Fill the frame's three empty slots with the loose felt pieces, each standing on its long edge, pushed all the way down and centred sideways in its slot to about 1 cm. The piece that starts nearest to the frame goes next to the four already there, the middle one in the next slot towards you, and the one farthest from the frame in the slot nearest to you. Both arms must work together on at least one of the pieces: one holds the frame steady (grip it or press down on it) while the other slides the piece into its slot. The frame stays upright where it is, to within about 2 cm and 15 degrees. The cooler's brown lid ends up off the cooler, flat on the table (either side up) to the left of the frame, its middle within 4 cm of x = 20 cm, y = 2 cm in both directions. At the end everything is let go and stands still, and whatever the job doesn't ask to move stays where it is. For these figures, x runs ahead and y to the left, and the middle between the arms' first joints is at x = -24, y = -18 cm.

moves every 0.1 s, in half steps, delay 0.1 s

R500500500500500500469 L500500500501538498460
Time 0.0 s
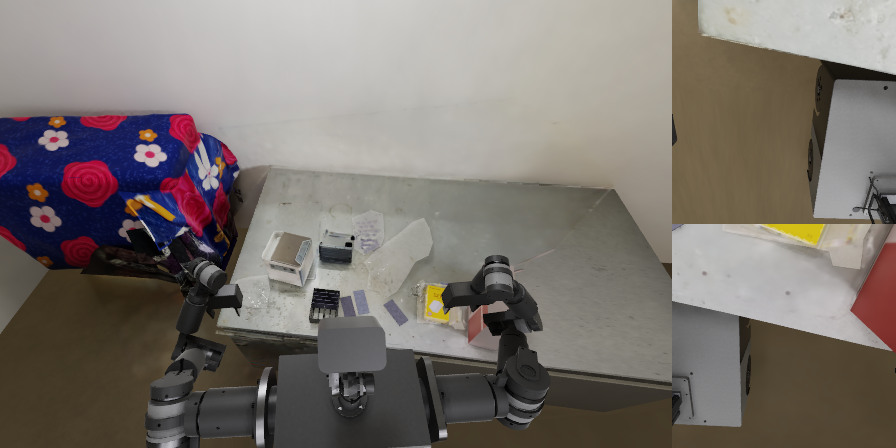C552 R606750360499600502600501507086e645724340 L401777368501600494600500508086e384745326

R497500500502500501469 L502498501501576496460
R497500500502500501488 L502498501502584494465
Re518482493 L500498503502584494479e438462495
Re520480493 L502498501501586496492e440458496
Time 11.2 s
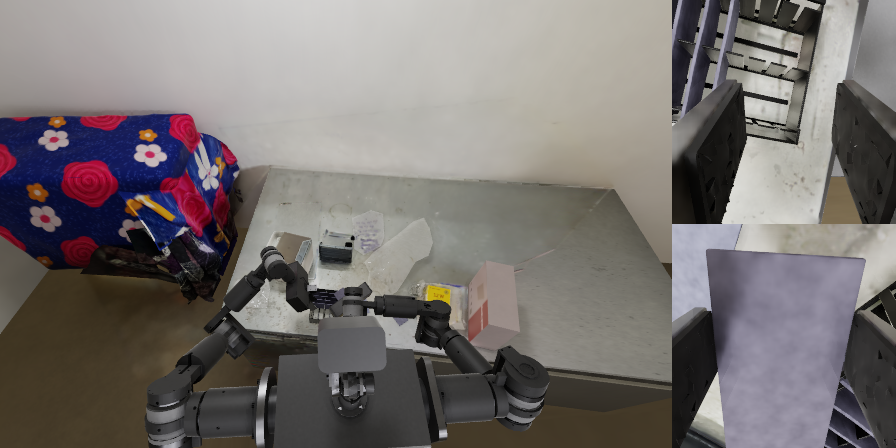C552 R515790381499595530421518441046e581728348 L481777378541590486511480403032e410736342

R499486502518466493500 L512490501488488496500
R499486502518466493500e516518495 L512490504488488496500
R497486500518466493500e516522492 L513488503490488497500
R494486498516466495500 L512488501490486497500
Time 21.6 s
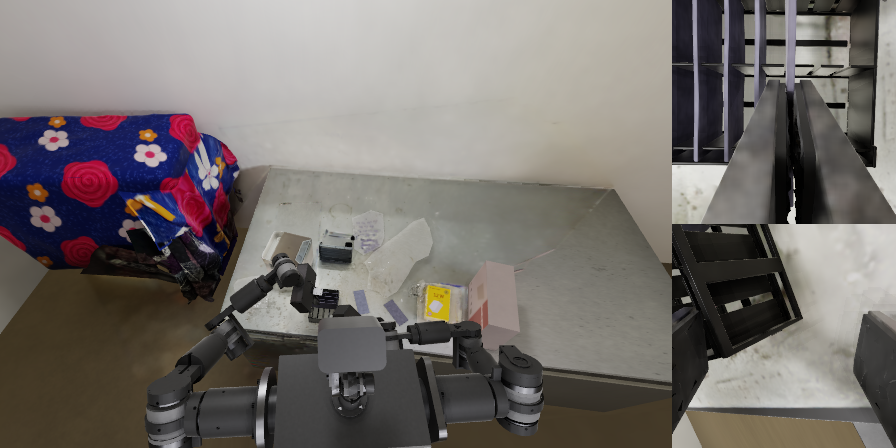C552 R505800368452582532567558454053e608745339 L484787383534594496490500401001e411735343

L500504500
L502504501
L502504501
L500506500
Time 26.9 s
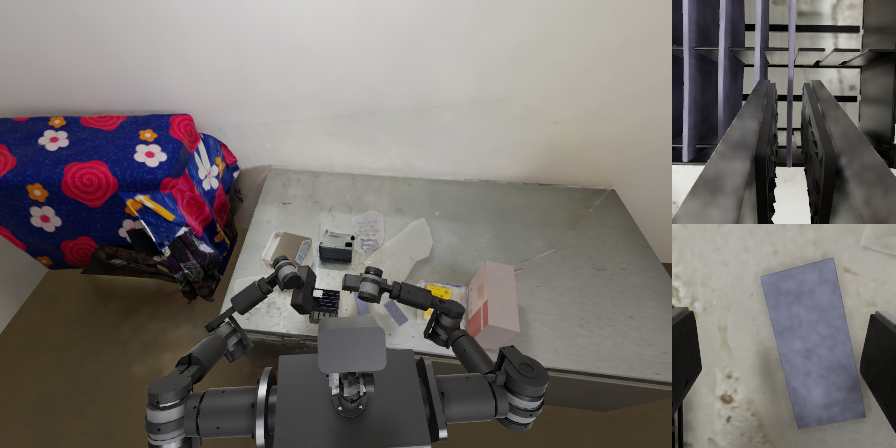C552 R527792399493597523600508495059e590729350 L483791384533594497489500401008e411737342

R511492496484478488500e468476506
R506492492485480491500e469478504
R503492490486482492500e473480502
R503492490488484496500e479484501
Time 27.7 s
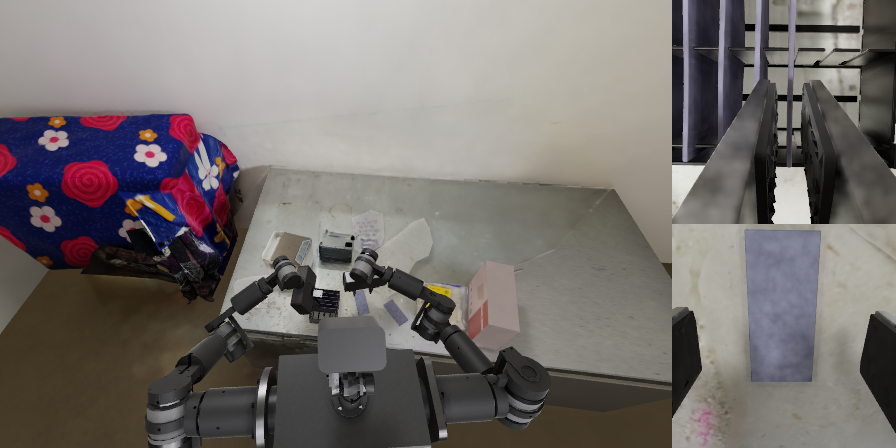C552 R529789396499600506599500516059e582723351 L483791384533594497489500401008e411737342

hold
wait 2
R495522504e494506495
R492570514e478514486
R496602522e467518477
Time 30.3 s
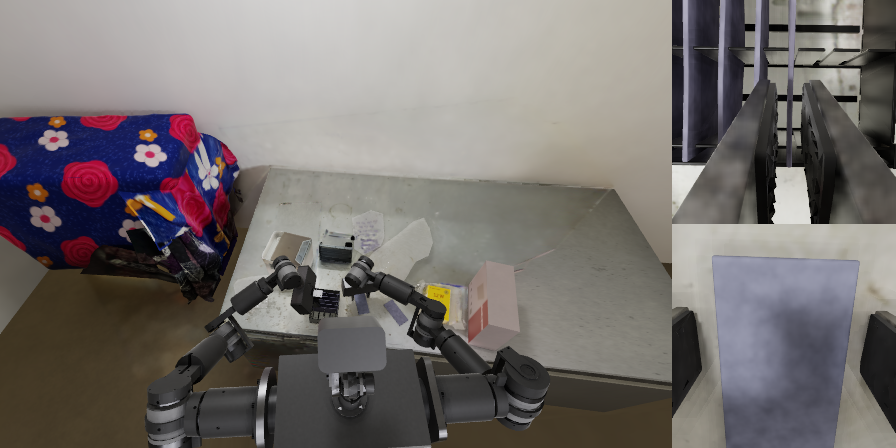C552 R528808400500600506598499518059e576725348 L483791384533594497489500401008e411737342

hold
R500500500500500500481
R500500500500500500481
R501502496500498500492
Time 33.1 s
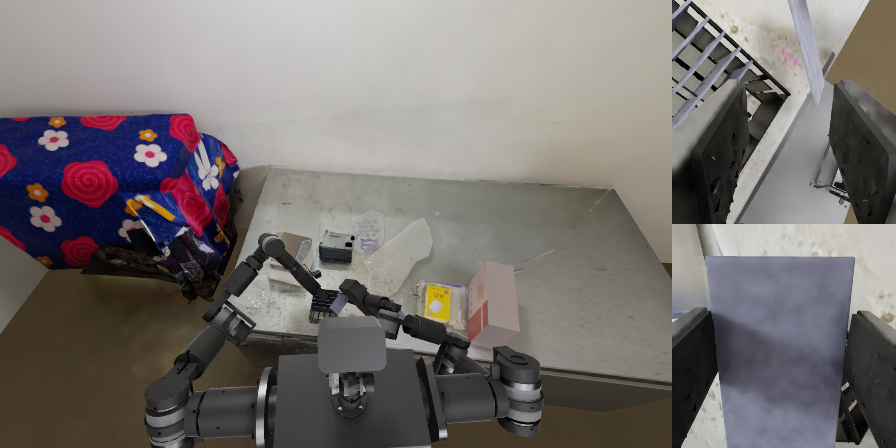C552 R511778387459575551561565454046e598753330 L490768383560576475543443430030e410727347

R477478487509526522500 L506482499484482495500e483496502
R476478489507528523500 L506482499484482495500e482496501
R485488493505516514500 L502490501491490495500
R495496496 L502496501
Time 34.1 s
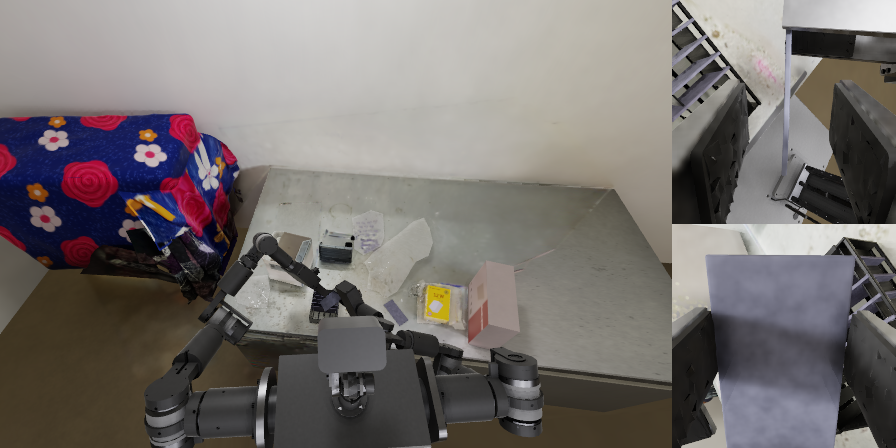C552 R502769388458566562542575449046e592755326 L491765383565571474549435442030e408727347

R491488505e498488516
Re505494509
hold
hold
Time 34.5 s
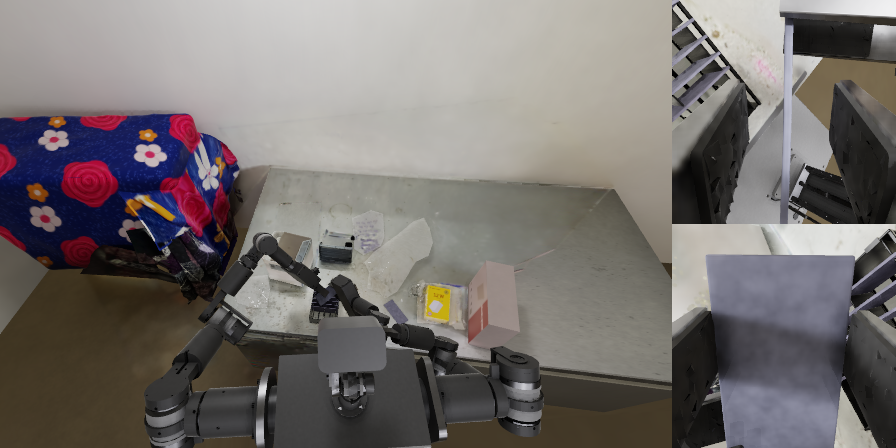C552 R501767389458566562542575449046e589752330 L491765383565571474549435442030e408727347

L500500500500500500470
L500500500500500500470
L500500500500500500491
hold
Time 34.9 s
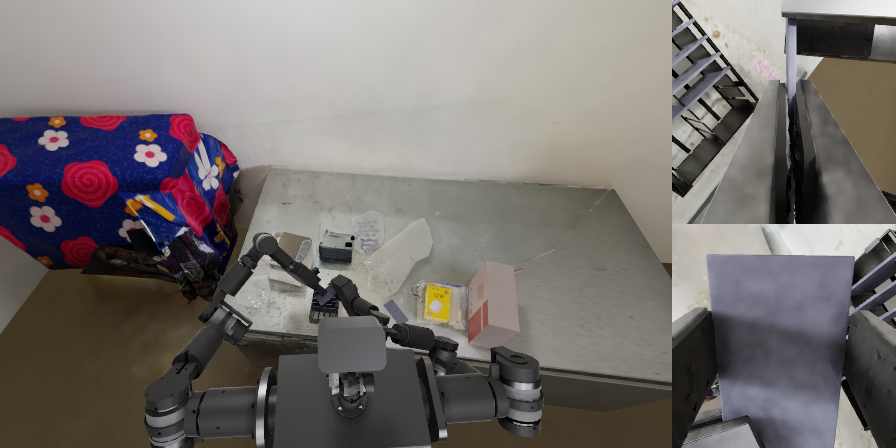C552 R501767388458566562542575449046e589752330 L491765383565572474549435442001e408727347

hold
hold
R506470469498494503514
R509440439494488508514
R503460460495492506506
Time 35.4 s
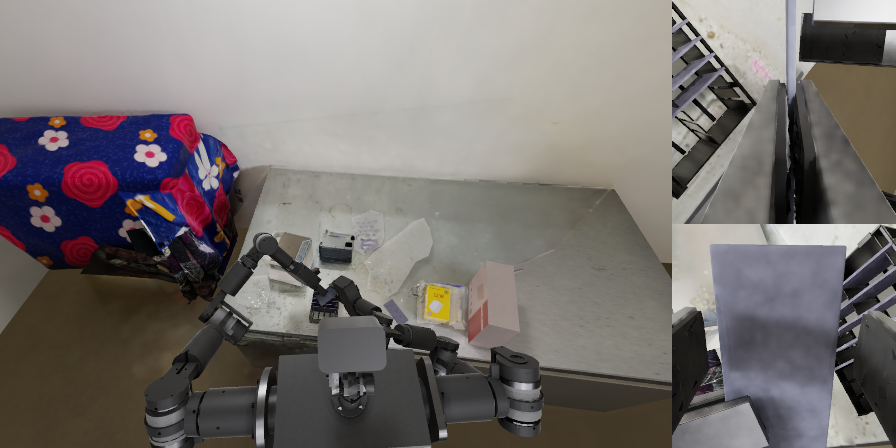C552 R502761382454566559542575449059e589752330 L492764383565571474548434442001e408727347

R500490490e505494509
Re505494509
hold
hold
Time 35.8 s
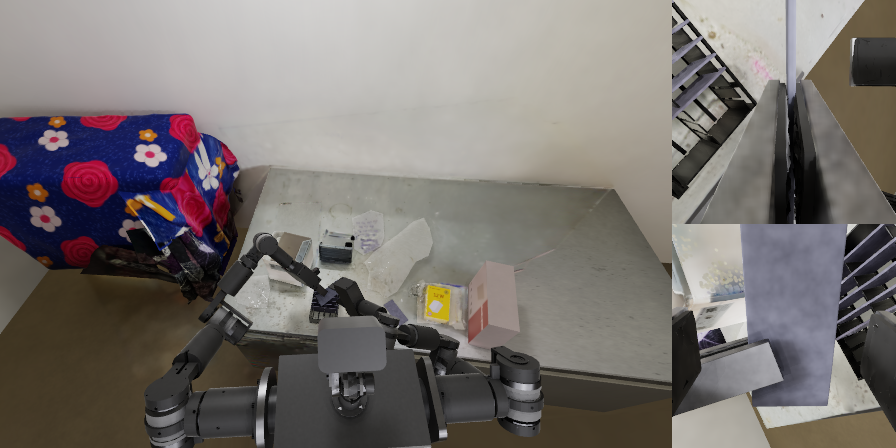C552 R502759381452566558542575449059e590751331 L492764383565571474548434442001e408727347

hold
L497508498505506504500e503500500
L490528493518518509500e504506498
L487550487535532514500e506516492
L482566484545546517500e510524490
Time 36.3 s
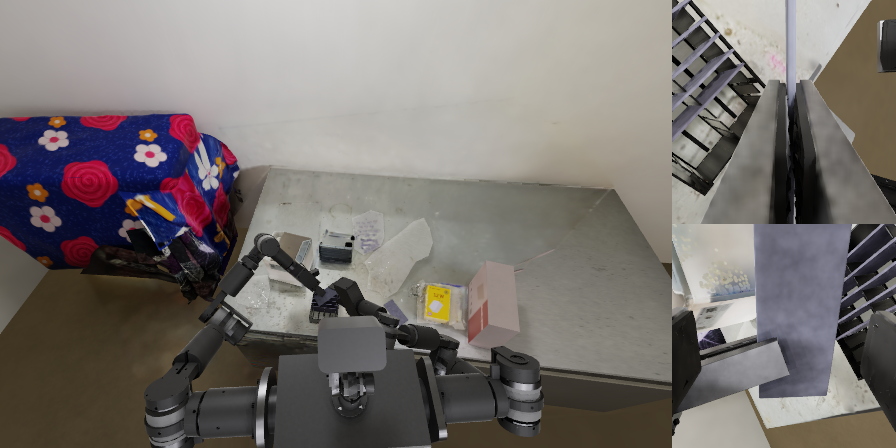C552 R502759381452566558542575449059e590751331 L489770382558578477543446428001e409728347

L479568484550556521500e513528487
L480562487553560520500e514528485
L485550491551558519500e512530484
L489538494542552517500e514526485
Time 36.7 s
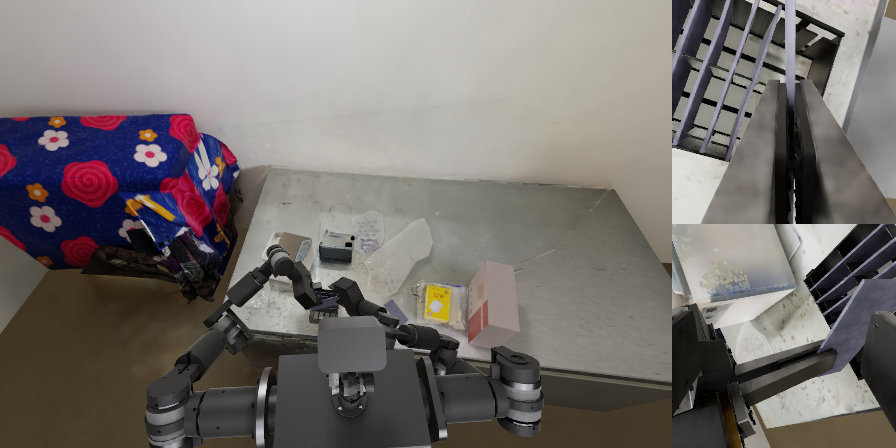C552 R502759381452566558542575449059e590751331 L485783380537592489510484402001e411733344

L495524496533542513500e513518490
L500512497519526507500e506512492
L498504499508510503500e504504498
hold
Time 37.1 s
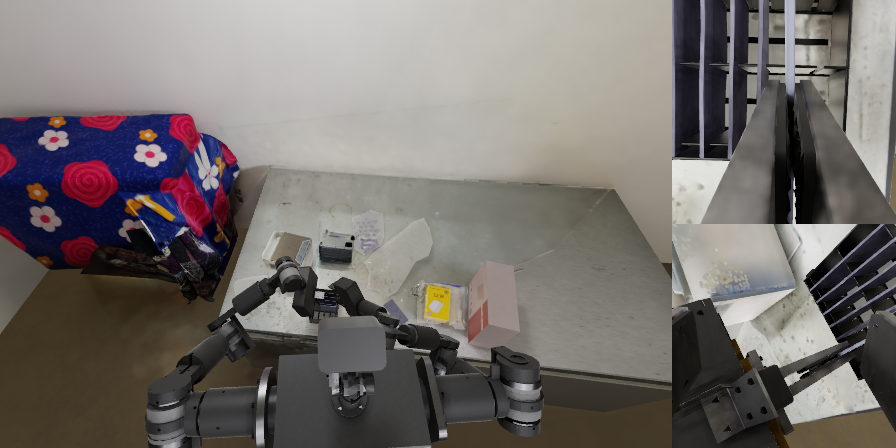C552 R502759381452566558542575449059e590751331 L484786380530595497490500401001e413736342

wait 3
L503502500
L504502498
L502502497
L502504497
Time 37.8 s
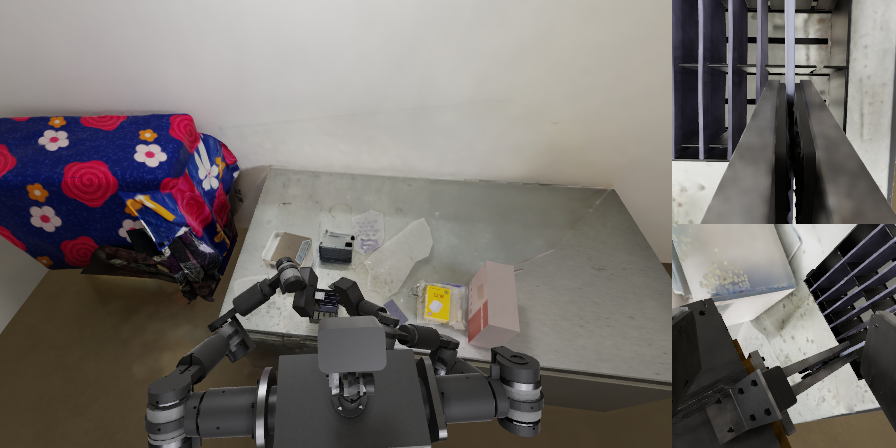C552 R502759381452566558542575449059e590751331 L484786379530595497489500401001e413737342

L503504500
L501504498
L501504498
hold
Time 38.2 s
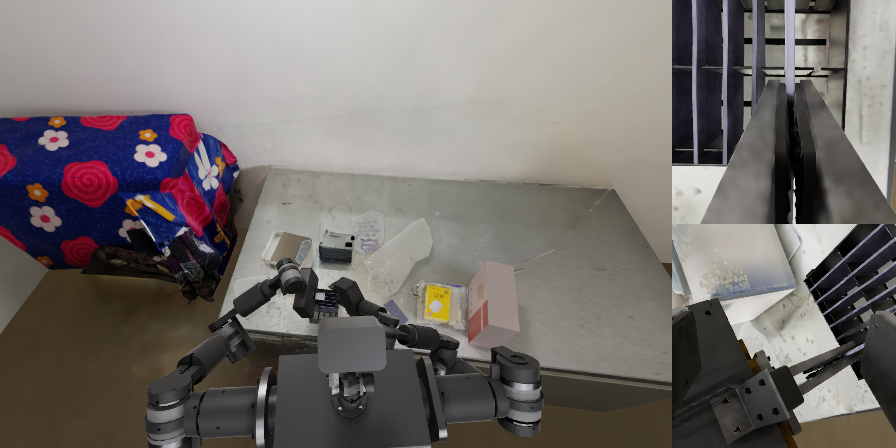C552 R502759381452566558542575449059e590751331 L485787379530595497489500401001e413737342

L500504500
L500504500
L500504500
L500504500
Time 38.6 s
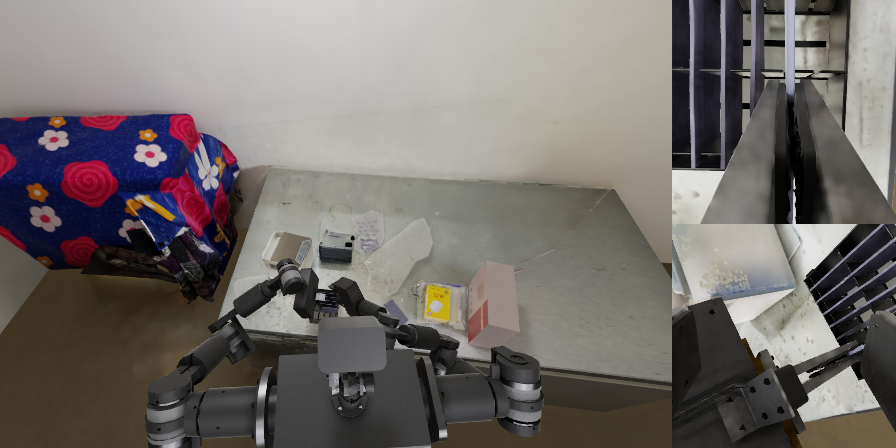C552 R502759381452566558542575449059e590751331 L485787379530595497489500401001e413737341

L500504500
L500504500
L502504501
L500504500
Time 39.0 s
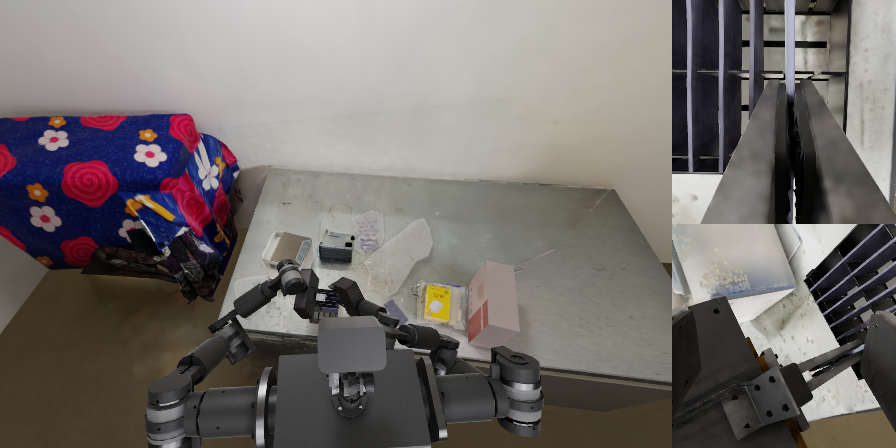C552 R502759381452566558542575449059e590751331 L485788379530595497489500401001e413738341

L500502500
hold
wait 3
L500518500e498506496
L497554500e495518486
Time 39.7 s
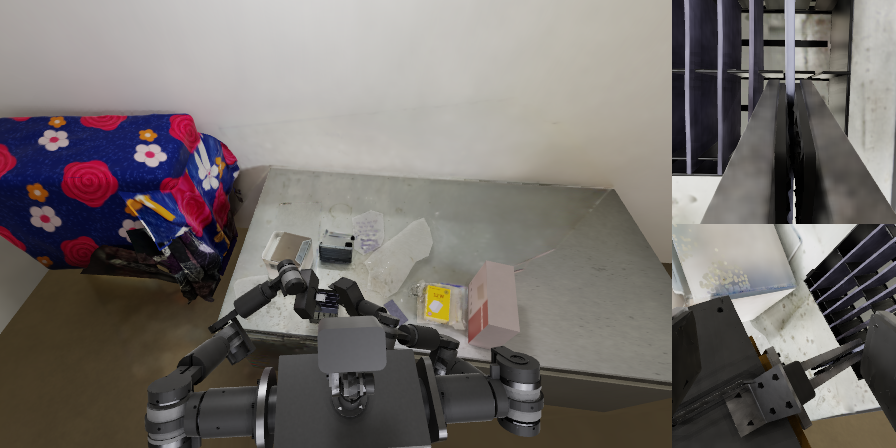C552 R502759381452566558542575449059e590751331 L486790379530595497489500401001e413739341

L494562501e495522484
L497532500e499512492
L500506500
hold
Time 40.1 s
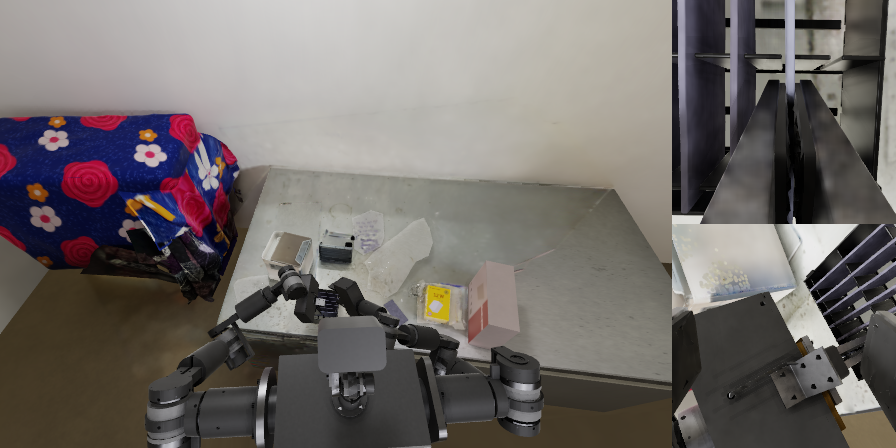C552 R502759381452566558542575449059e590751331 L485798379530595497489500401001e412741339

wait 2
L500502500
L500504500
L500504500
hold
L500504500
L500506500e509508492
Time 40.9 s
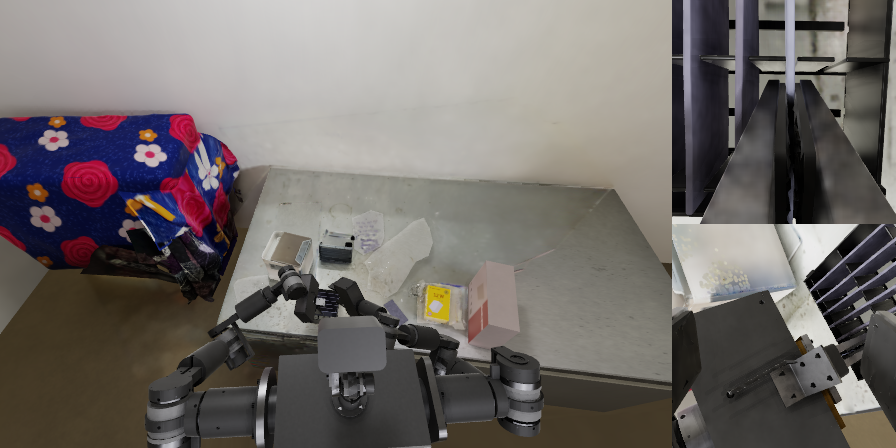C552 R502759381452566558542575449059e590751331 L485798379530595497489500401001e413742338

L500506500e509510492
L500500500
L500500500
hold
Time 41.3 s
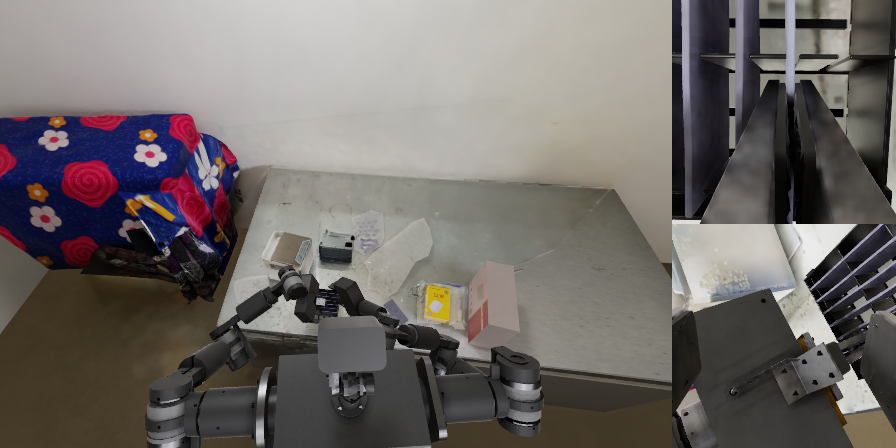C552 R502759381452566558542575449059e590751331 L485799379530595497489501401001e413742338

hold
L500472500500500500514
L500442500500500500508
L500458500
L500488500
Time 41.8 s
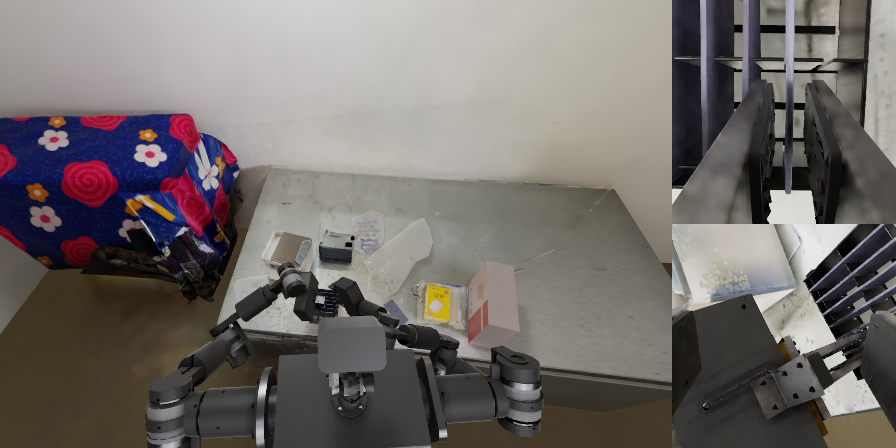C552 R502759381452566558542575449059e590751331 L484792379530596498489501401008e414740339

hold
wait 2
R502502501501498498500e502500501
R508508503500496493500e505498504
R514518505501494486500e505496506
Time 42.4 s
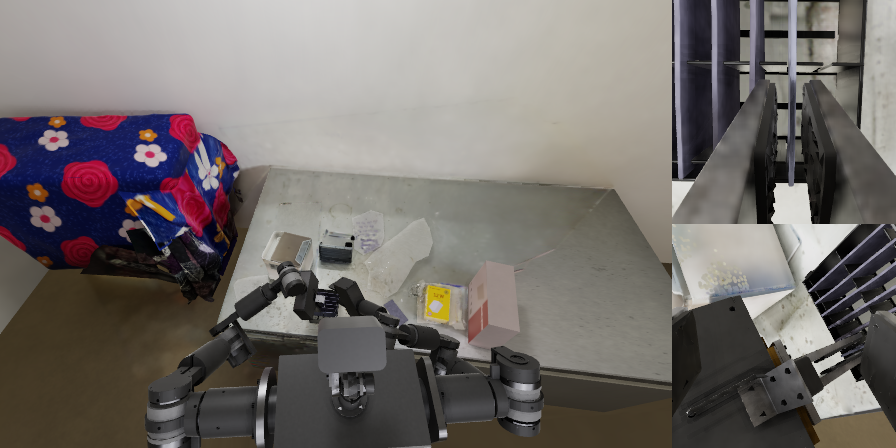C552 R502760381453567557544574450059e590751331 L484792379529596497489501401008e414740340

R518528509502488481500e508496509
R526534512503484477500e514494511
R535540514502484471500e515492514
R541544516500480467500e515490517
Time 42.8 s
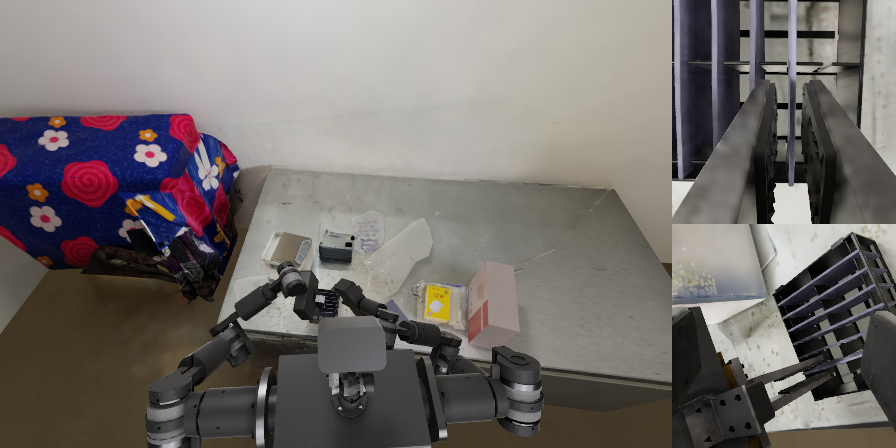C552 R507767383459574554562566457059e592750333 L484792379529596497489501401008e414740340

R548548517500476464500e519488517
R553548516498474463500e521488519
R559548515497472462500e521486519
R562546515495470464500e524484518
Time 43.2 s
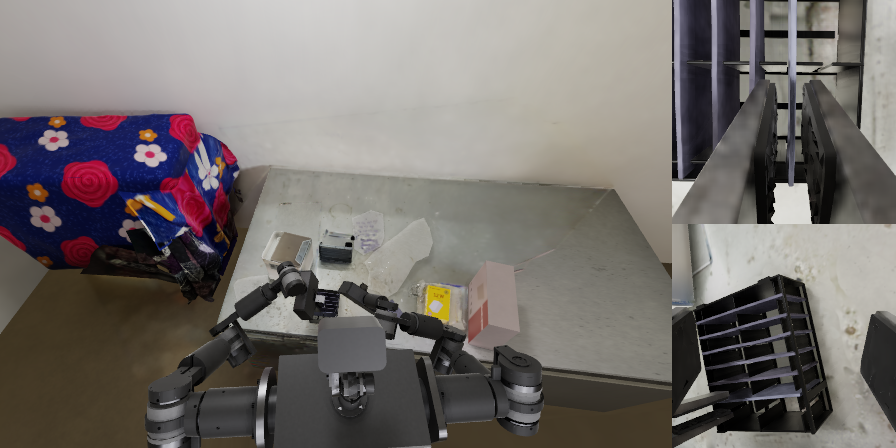C552 R518777386471584546585545471059e596747337 L484792379529596497489501401008e414740340

R566542513492468464500e525484520
R570538511490466464500e524482521
R569534508490466467500e525482520
R571530507488464470500e527482518
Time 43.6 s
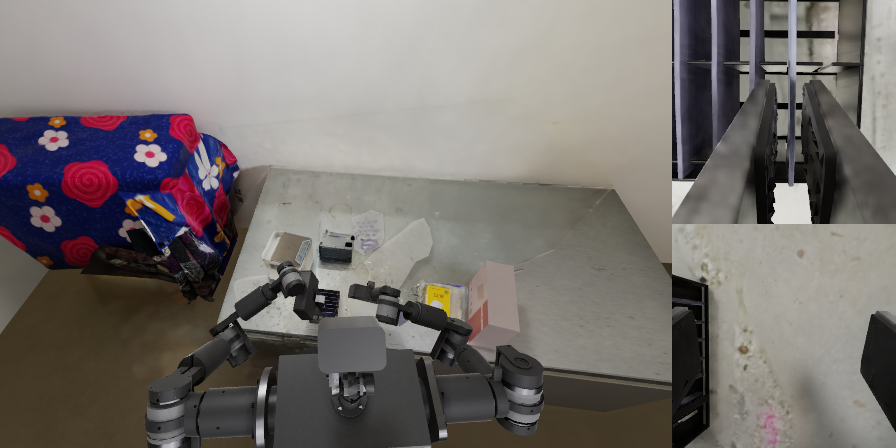C552 R532785388484593534598519493059e601743341 L484792379529596497489501401008e414740340

R569524505485464473500e524480518
R564520502483466477500e522480517
R561514499483466479500e521480516
R558508497483466482500e522480514
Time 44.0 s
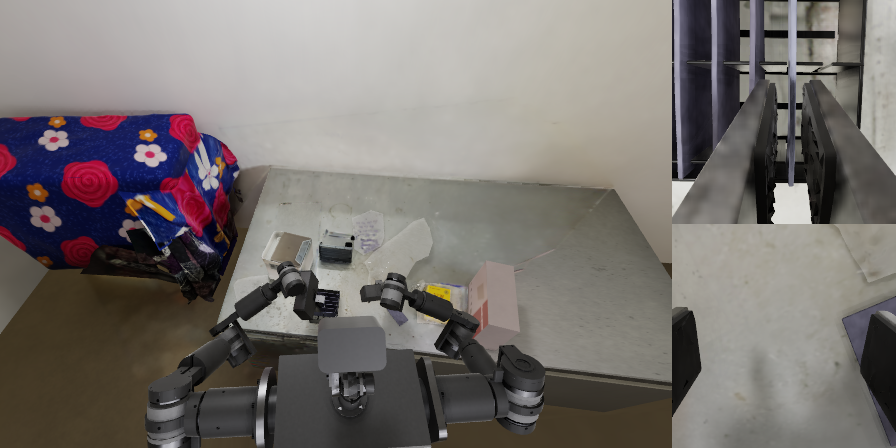C552 R546790389495598520598502519059e606739345 L484792379529596497489501401008e414740340

R554506496484468488500e523482513
R548502494485472491500e521484511
R542500495485474493500e517484511
R535498494486476495500e515486509
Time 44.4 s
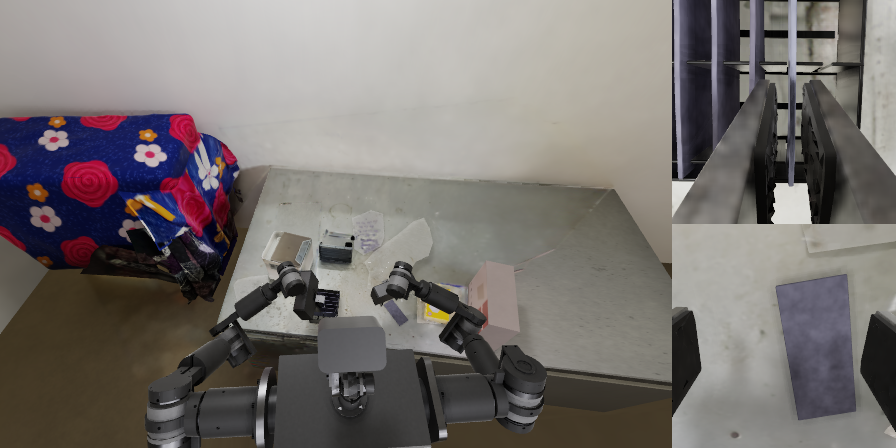C552 R556790387499600507591498541059e610736347 L484792379529596497489501401008e414740340

R529496495488482496500e512488507
R521496496491486498500e511490506
R515498497494488501500e509494505
R510498497497494500500e506496502
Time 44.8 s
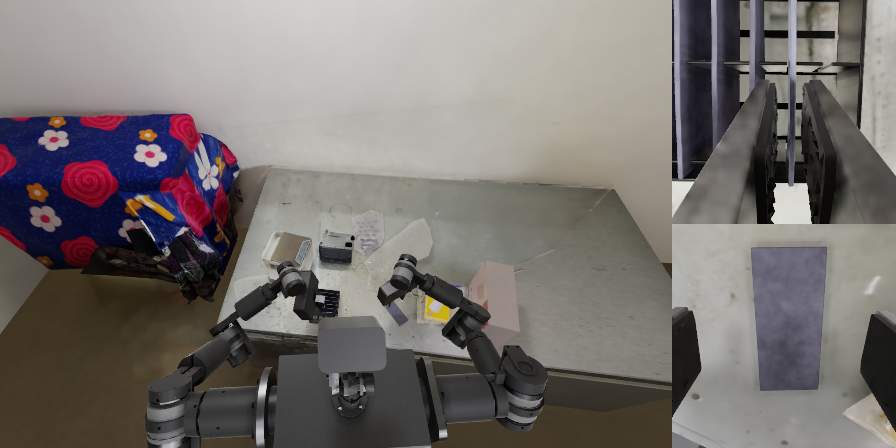C552 R561790386500600500586499551059e612734348 L484792379529596497489501401008e414740340

R504500501e502498501
R502500501
hold
hold
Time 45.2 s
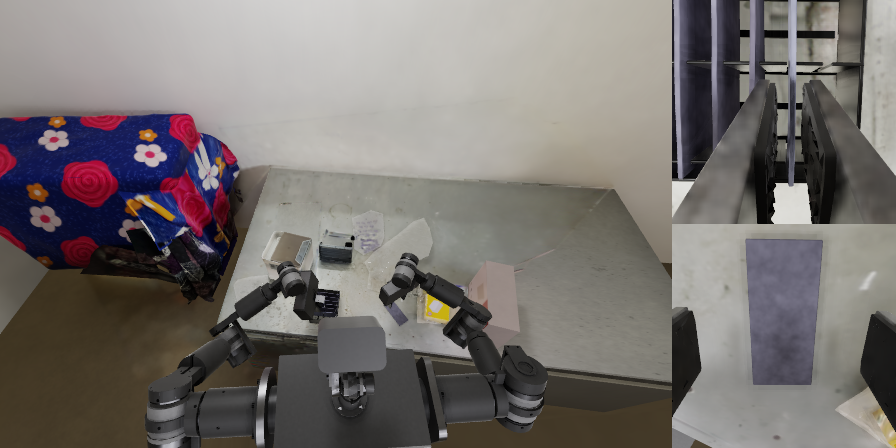C552 R562790386501600500586500552059e612735347 L484792379529596497489501401008e414740340

hold
R495536504e495510494
R491604505e491532478
R494618501498498499500e491538473
R500560497e494520485
R498512499
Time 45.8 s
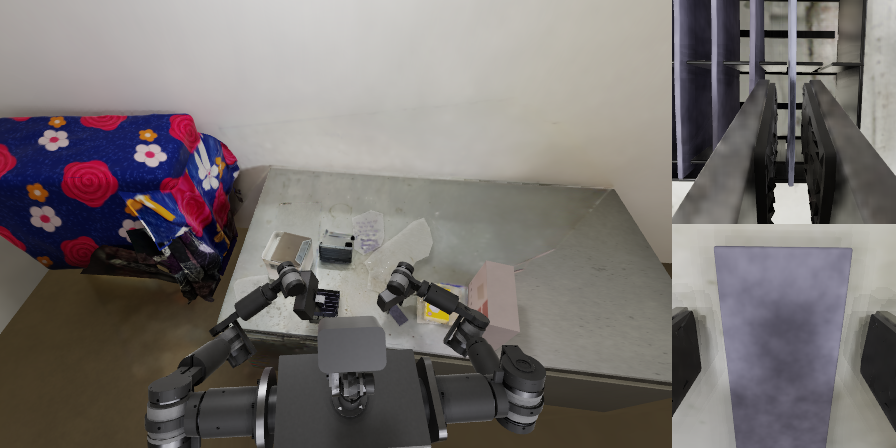C552 R561807387501600499586500552059e612739345 L484792379529596497489501401008e414740340

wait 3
R500502500
R500504500
R500504500
R500506500
R500506500
hold
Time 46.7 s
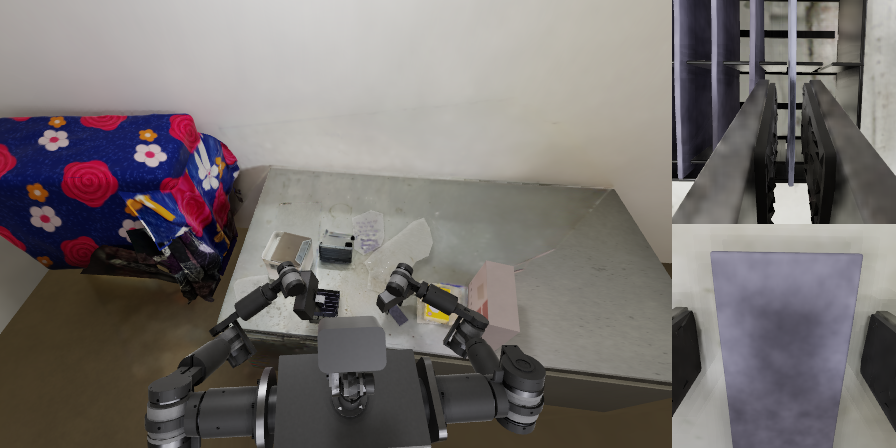C552 R561808387501600499586500552059e611739345 L484792379529596497489501401008e414740340

Re506492505
Re506492505
hold
hold
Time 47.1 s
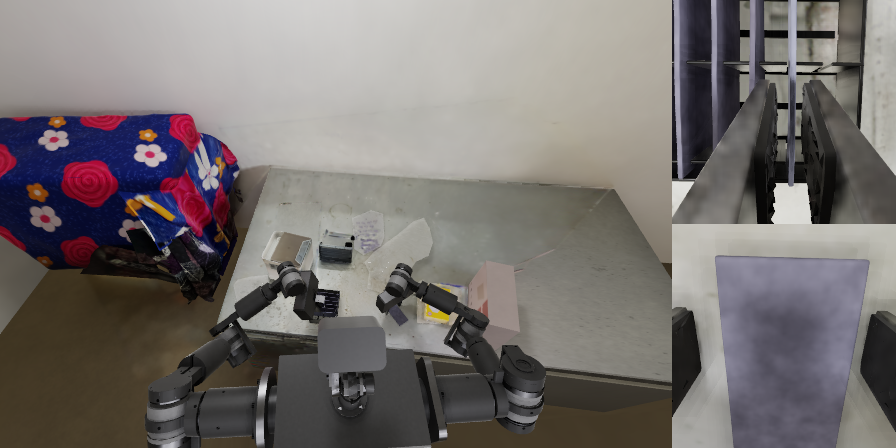C552 R561808387501600500585499553059e612738345 L484792379529596497489501401008e414740340

hold
R500500500500500500481
R500500500500500500481
R500502500500500500492
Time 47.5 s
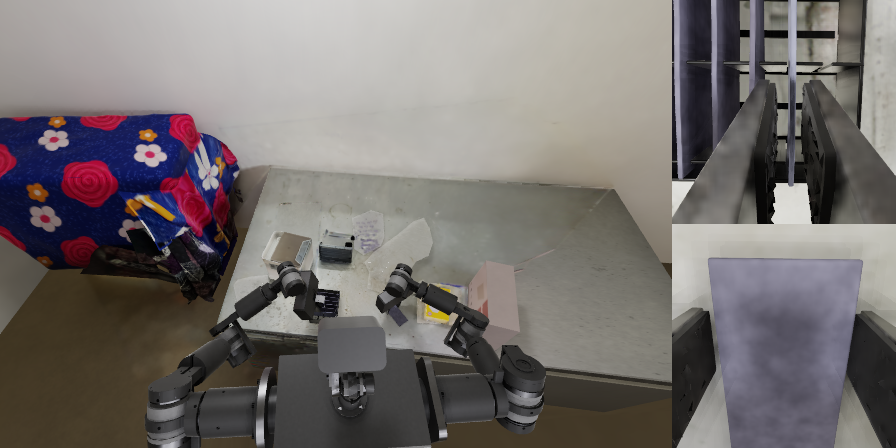C552 R560808387501600499585500553046e612738345 L484792379529596497489501401008e414740340

R500502500500500500494
R500500500500500500494
R500500500500500500494
R488480499502510507504 L502488501494492498522
R477462497503518512500 L506476502486486495522
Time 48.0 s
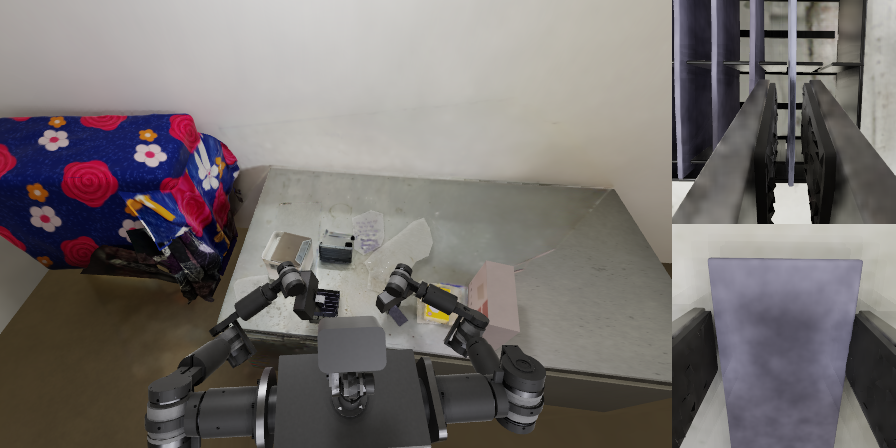C552 R559807387499600500587501550046e612739345 L484791379530595496491499400023e414739340

R470458497502524517500 L508472503484484495507
R462460496503530520500 L508472503484484495500
R461464495503530522500 L509470502485484493500e497474518
R458464495503530522500 L509470502486484495500e491472518
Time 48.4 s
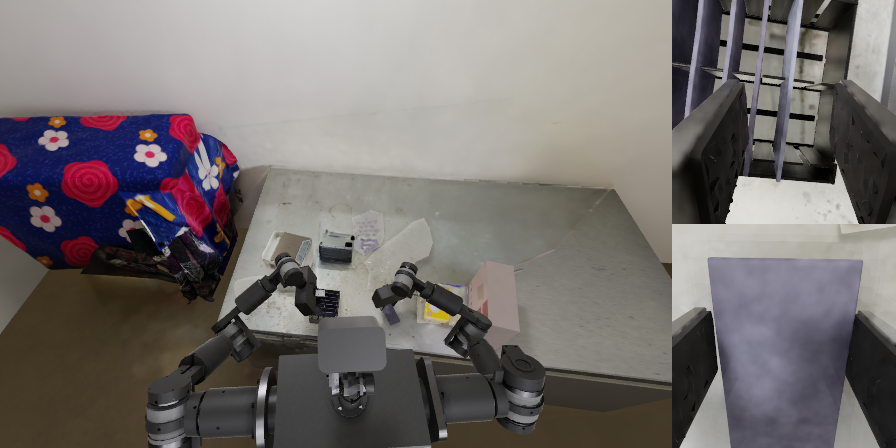C552 R552798386486599504594513532046e614740343 L487785379536593488503486401030e416736342

R460466497504532521500 L506470505485484496500
R458466495504530521500 L506470505484484495500
R458466495504530521500 L508470503485484493500
R458466495504530521500 L508470503485484493500
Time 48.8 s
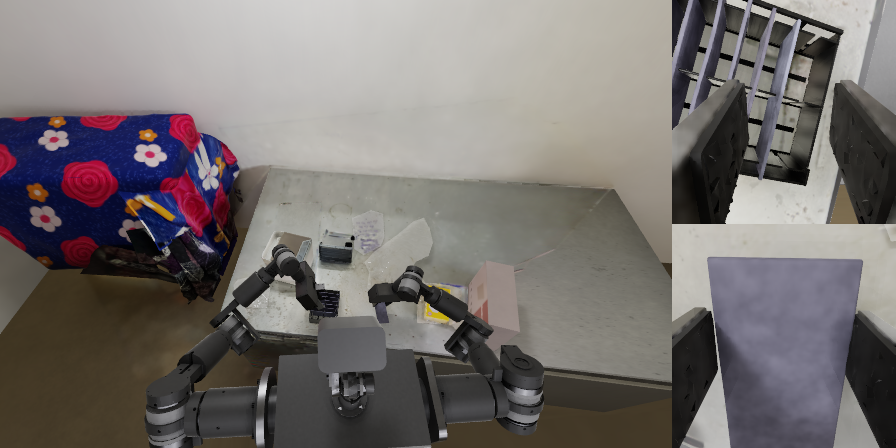C552 R545792385474596511596525511046e615744340 L487780380539591484513477404030e415732345

R458466495504530521500 L508470503484484495500e489474514
R458466495504530521500 L508470503485484496500e486472515
R457468497504530521500 L506470505486484495500
R455468496504530521500 L508470503485484493500
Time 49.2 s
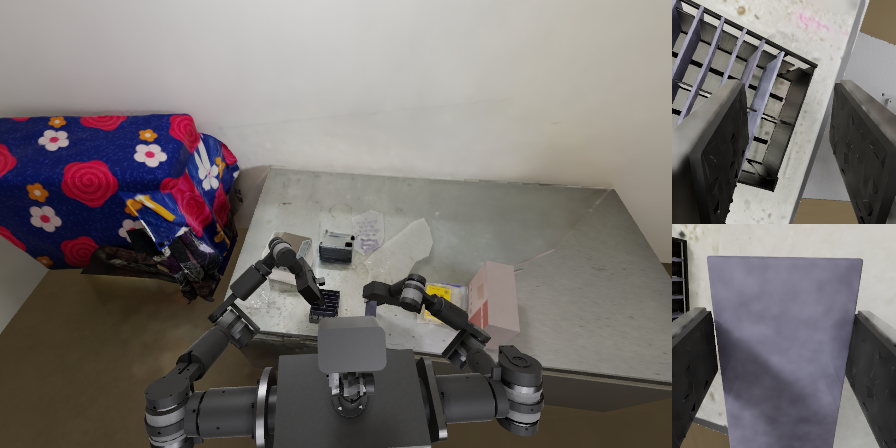C552 R535784385462590523590541488046e612749335 L490773380546586478525464410030e415727347

R456466494504530521500 L508472503484484495500
R456466494504530521500 L508472503484484495500
R457468497504530521500 L508470503485484493500e485480509
R457468497504530521500 L508470503486482495500e480480510
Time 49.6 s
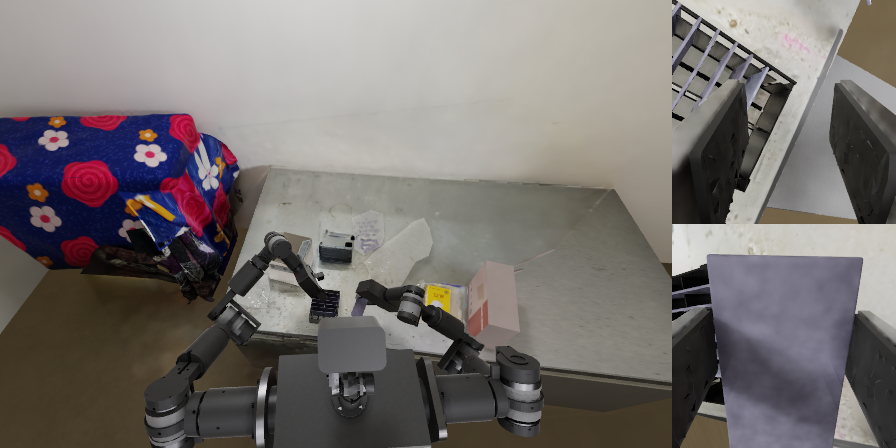C552 R527778384456583534580553471046e608753331 L491768381552582475533454418030e415725348

R455468496504530521500 L505470504485482496500
R455468496504530521500 L508470503484484495500
R457466497504530521500 L508470503485484493500
R457466497504530521500 L508470503485484493500
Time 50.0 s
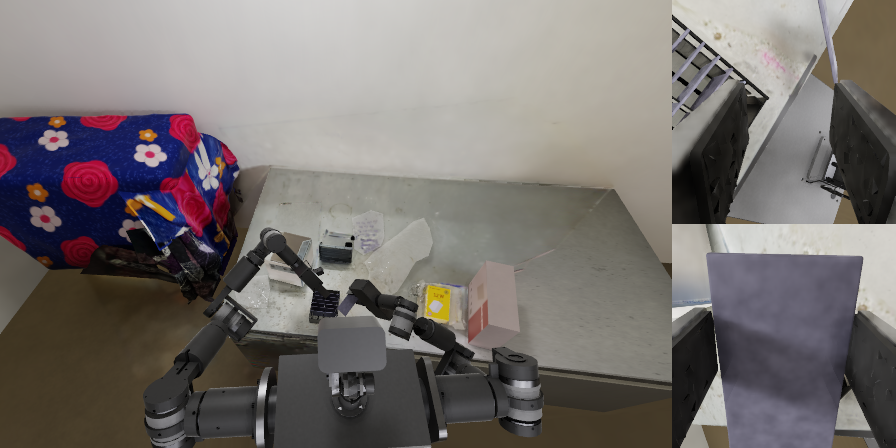C552 R517771384454574549559567455046e599757324 L492761382559576473542443430030e412722349

R456466499504530521500 L508472503484484495500
R457466500504530521500 L508472503485484496500e486486505
R476480499503516512500 L504484501492492497500e486490505
R493494500e501496508 L499496502
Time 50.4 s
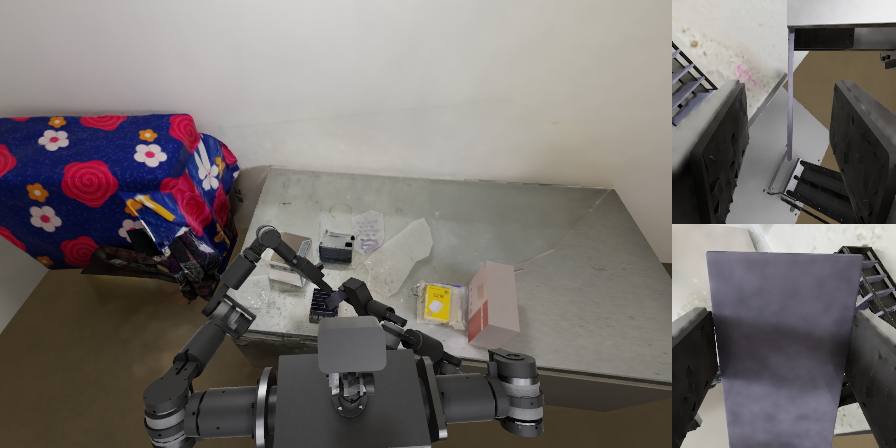C552 R508764383453566559539575448046e591758320 L494755382564571472547435440030e411721350

Re507494513
hold
hold
hold
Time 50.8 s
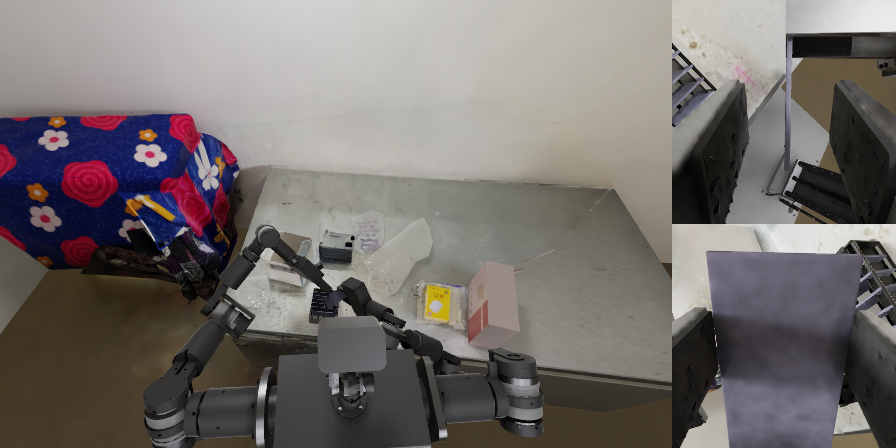C552 R509764383454566560540575448046e589757322 L494755382564571472546435440030e411720350

R483474515
R466446532
R474460523
R492486507e500484526
Re509492517
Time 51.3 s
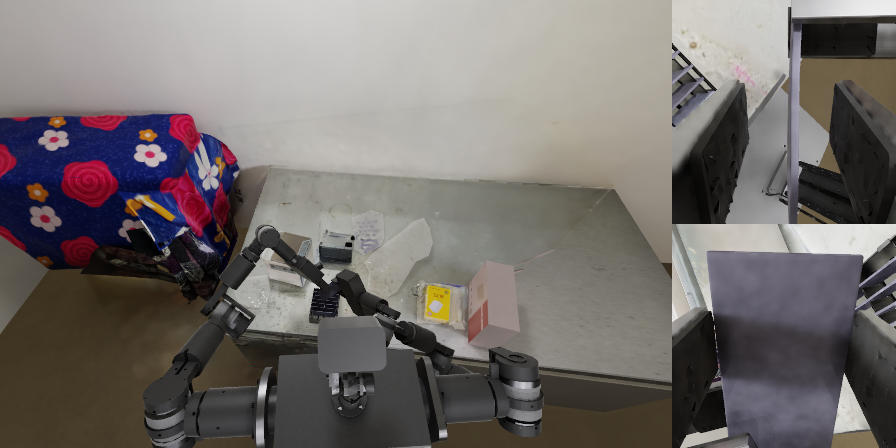C552 R504757387454566559540575447046e585753326 L494755382564571472546435440030e411720350

hold
hold
hold
L500498500500500500470
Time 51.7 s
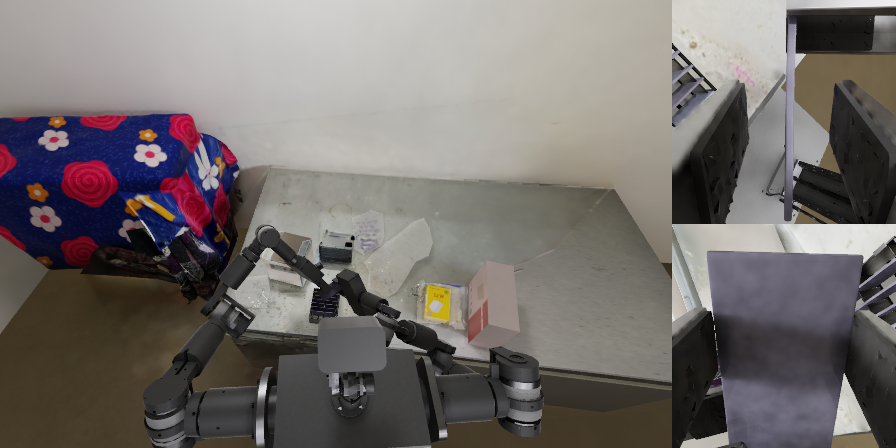C552 R504757388454566560540575448046e586753328 L494755382564571472546435440030e411720350

L500498500500500500470
L500500500500500500491
hold
hold
